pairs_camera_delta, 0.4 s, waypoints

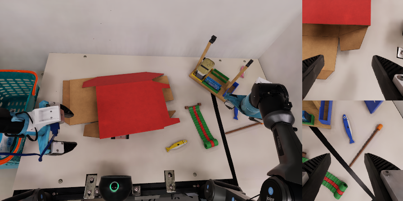R 343 43 689, 20 24 95, 83 48 -29, 67. L -276 100 623, 49 24 84, 24 89 -39, 92. Camera 711, 10 -47 -88

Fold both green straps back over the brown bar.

R: position x=-70 y=+59 z=-6 rotation rx=+3.6 ry=-22.3 rz=-27.3 grip=-1 | L: position x=+0 y=+0 z=+0 rotation rx=+0.0 ry=-0.1 rz=+0.1 grip=+1
